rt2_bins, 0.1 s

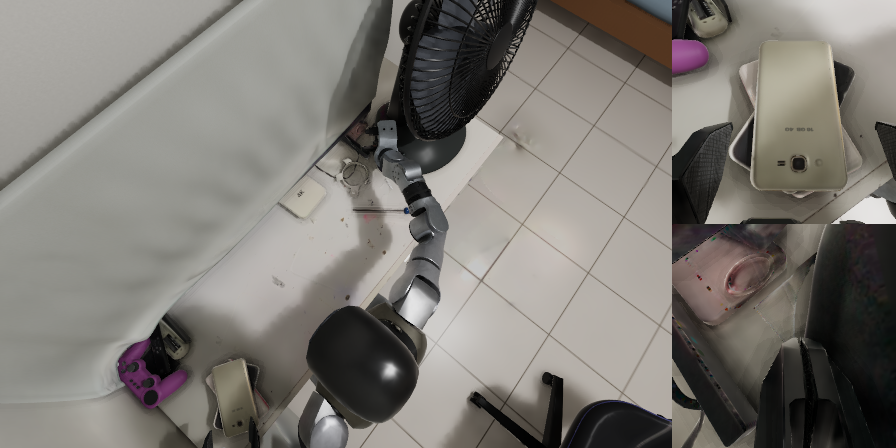R 328 -462 15, 63 -44 -64, -65 -75 -12, 0. L 113 288 107, 67 -42 -61, -53 -85 1, 82. Camera 86 -10 884, 18 -21 -96, -76 -65 0

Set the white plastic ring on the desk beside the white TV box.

0 125 128 128 128 128 128 255 128 128 128 128 128 128 0
